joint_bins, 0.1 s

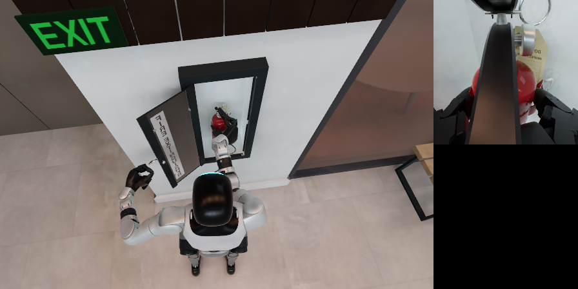R joints -63 18 -22 36 -13 41 -54, 471 -34 949, 82 50 -27, 51 -86 -1, 74, tips -16 42 135, -18 128 129, -48 46 59. L joints 11 57 -2 22 -66 -11 -37, 236 265 919, 16 -97 16, 99 16 -2, 0, tips -1 80 121, 1 86 128, 45 45 60. Camera -199 -20 1946, 48 1 -87, -2 -100 -2

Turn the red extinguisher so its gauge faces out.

133 121 136 122 128 132 148 135 128 128 128 128 128 128 128 128 128 128 128 128 128 128 128 128 0 128 128 128 128 128 128 128 128 128
